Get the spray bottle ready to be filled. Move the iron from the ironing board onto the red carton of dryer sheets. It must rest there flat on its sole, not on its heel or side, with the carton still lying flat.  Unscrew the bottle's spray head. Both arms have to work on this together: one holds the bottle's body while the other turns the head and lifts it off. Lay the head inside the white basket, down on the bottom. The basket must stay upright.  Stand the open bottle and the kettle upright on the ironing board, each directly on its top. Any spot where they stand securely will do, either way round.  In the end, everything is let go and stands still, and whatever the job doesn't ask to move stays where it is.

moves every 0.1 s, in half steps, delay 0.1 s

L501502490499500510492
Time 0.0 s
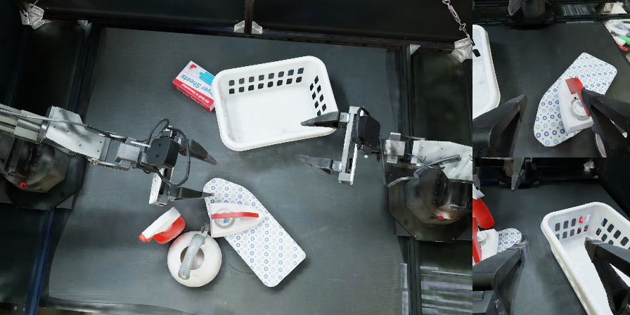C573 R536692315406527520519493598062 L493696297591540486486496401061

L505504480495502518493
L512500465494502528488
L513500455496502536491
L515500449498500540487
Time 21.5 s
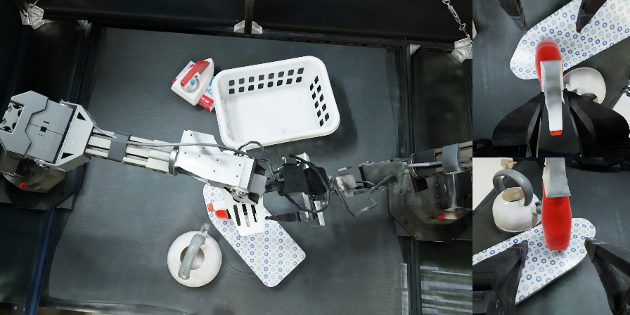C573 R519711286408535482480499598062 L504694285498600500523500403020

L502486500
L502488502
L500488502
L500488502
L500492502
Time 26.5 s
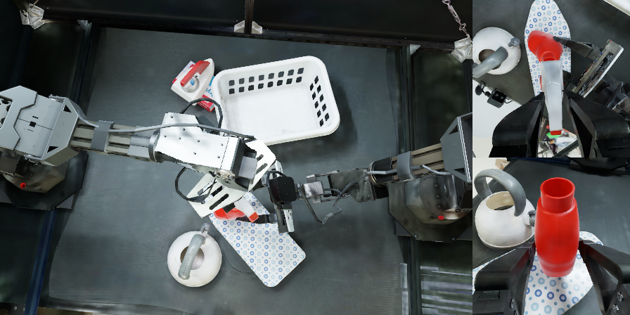C573 R504717284407534484481495598045 L505678284504600499577497563020

L500520500500498506490
L500520502500498506490
L500516502500500506490
L498512502
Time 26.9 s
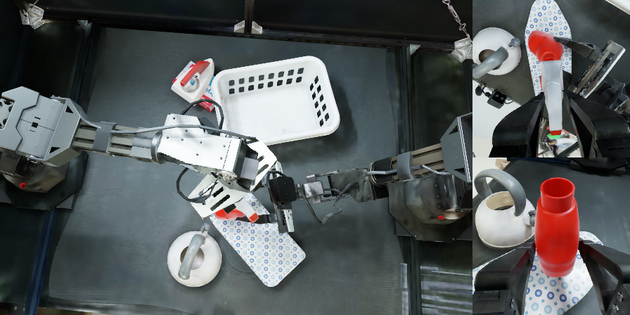C573 R504717284407534484481495598045 L505680284503600499577498563020

L500506502
hold
hold
hold
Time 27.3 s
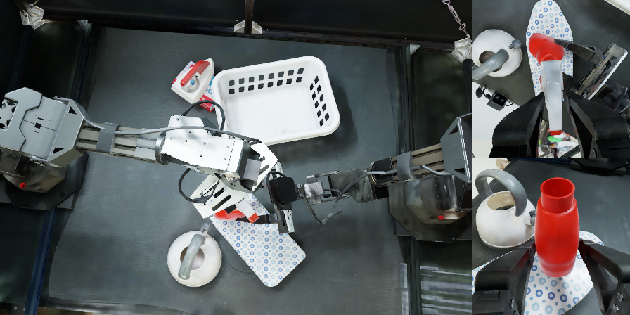C573 R504717284407534484481495598045 L505681284502600499577499564020

hold
R517494485500496498490 L503504524
R534490468500492496490 L509510548
R549480453498490496490 L512518571
R561480446498490494490 L513520581
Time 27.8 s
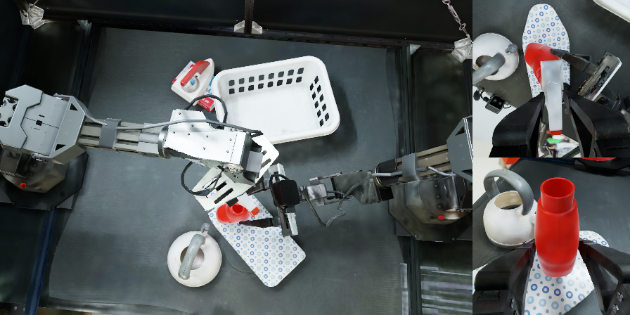C573 R507716281408535482479496598045 L506682289501600499577499563020

R559482448498490494490 L511518575
R561484450498490494490 L511516573
R561484450498490494490 L511518573502500502490
R561486450498490494490 L513520573
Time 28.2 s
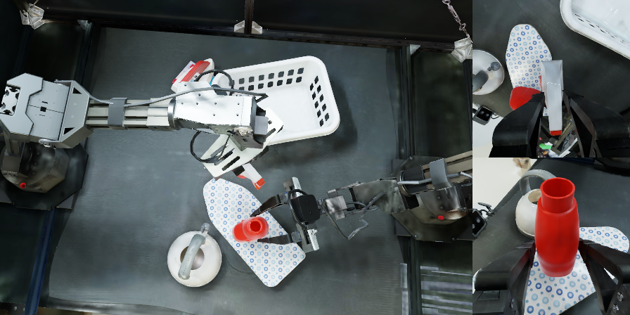C573 R516712271410537475472497596045 L508685303501600499577499564020

R559500454498490492490 L515520577
R555512456500490492490 L515514577
R552518461500490494490 L515512577
R535546478500494496490 L517516575
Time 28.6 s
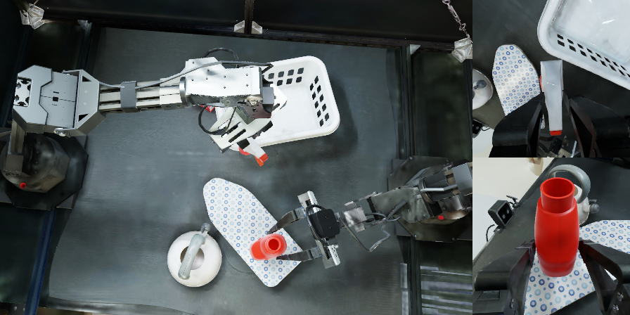C573 R525711262413539469466500594045 L510689317500600500577500564020

R518568493 L517520575
R508588503 L517522573
R508564503 L511512549
R510534503 L511516547
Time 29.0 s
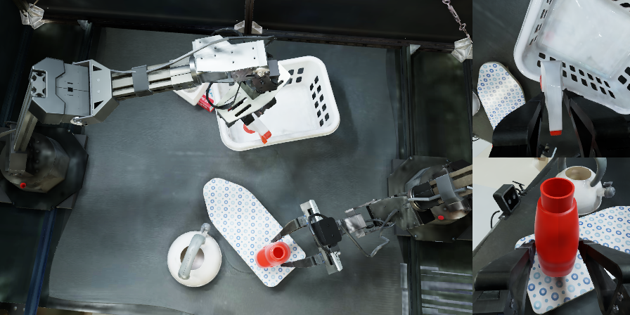C573 R527720260414539467464501593045 L513693330499600500577501564020

R510518503 L515524555
R510514503 L518528565504502498490
R510514503 L514540567
R510512503 L512550559
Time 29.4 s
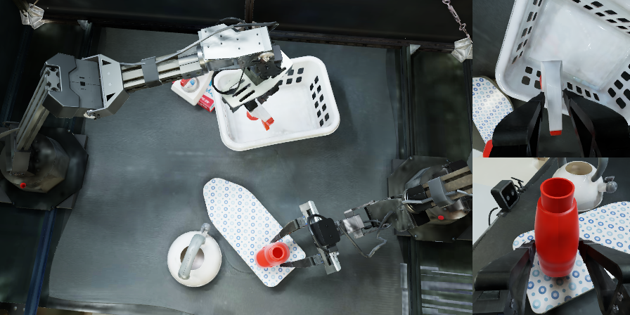C573 R528722260414539467464501593045 L515698339499600500577500564020

R508510503 L513556547
R504506502 L506568528
R502504502 L503576512502500502490
L500576504
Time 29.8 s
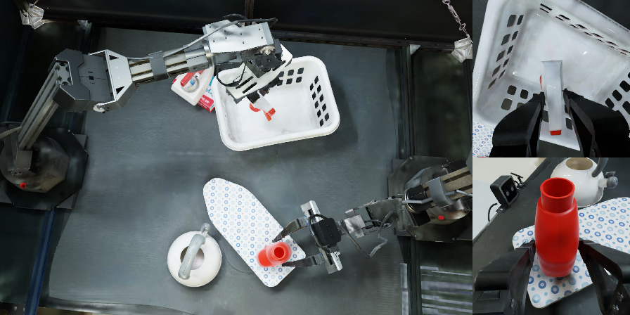C573 R528723260414539467464501593045 L516708347500600501576499564020

L500552500
L500542500
L500540496
L498540496
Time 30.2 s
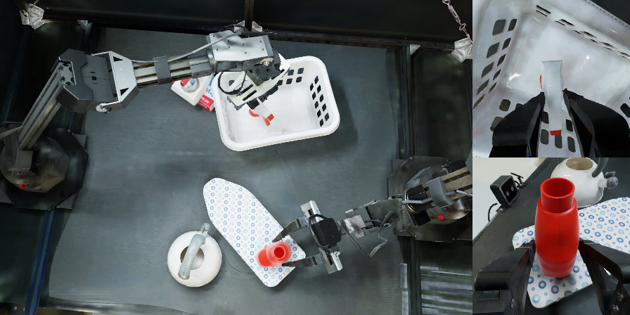C573 R528723260414539467464500593045 L516718348500600501577499564020

L500536496
L498530496
L500522496
L498520498
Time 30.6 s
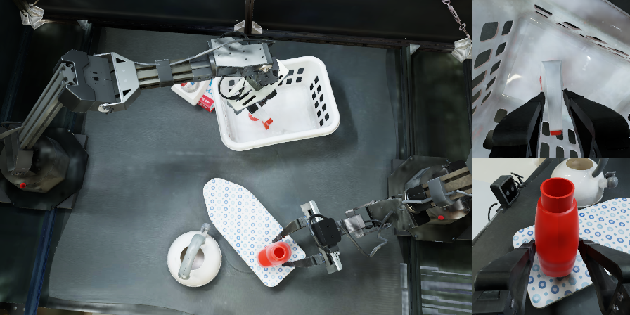C573 R528723260414539467464500593045 L516724348500600501577499564020

L500520498
L500518496
L498516496
L498512496
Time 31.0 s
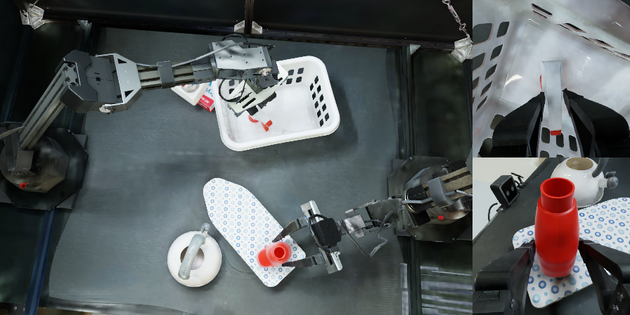C573 R528723260414539467464500593045 L517727348500600501577499564020

L498508496
L500502496
L498502496
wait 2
R500500500500500500517 L498502498500502502521
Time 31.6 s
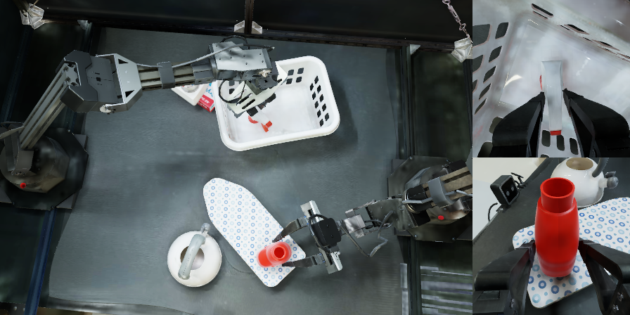C573 R528723260414539467464500593045 L516728348500600501577499564020

R500500500500500500517 L498500498500500502521
R500500500500500500514 L500500498500500500516
R498496498
hold
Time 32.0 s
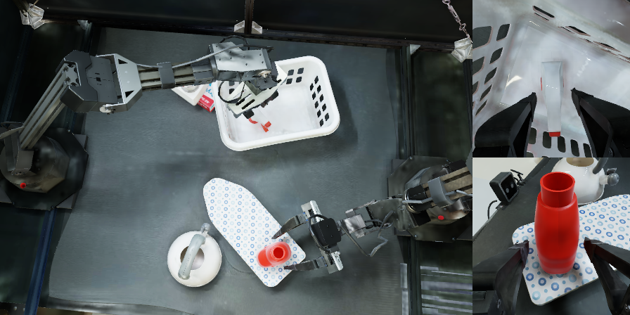C573 R529724261415541467464500593060 L516728348499600502577500564039

R498496498
hold
R502460502498500504500 L502464498500500500511
R506424504497500508500 L502430500500500500511
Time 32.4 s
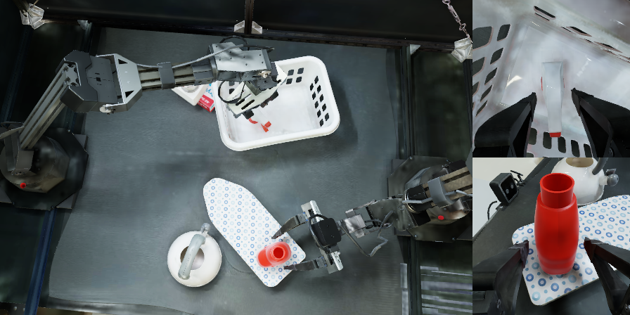C573 R529723261415540467464500593060 L516728348499600501577500564041

R512384503493500518500 L504392500500500498516
R516368505490500525500 L506366498500500496511
R506398506497500518500 L504366502502500494507
R496438504508498507500 L502376502502500494500
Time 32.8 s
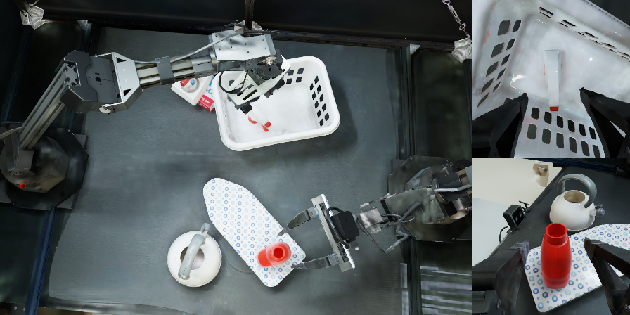C573 R531705261411530466464500593060 L516714348497600501576502564059

R490460501516498501500 L502388500
R488468499510498501500 L500426500
R466470500518500493495 L500470500
R444472501527500486495 L502492500
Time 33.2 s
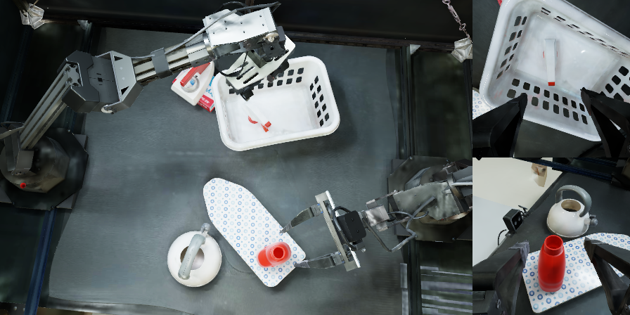C573 R530700262412534467462492592060 L516697348499600501576500565061

R432474500533498480495 L502496500
R428480502533498476500 L502496502
R428486504530494472495 L504496500
R428488504526490470500
